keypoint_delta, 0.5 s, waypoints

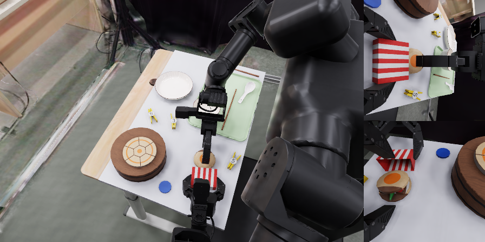R 88 890 446, -6 87 -49, 9 50 86, 108. L 80 896 370, 9 56 83, 99 0 -11, 92. Camera 909, 0 82 58, 100 0 0

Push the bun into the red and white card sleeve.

R497506460498500499499500499 L500500500493500501505500500
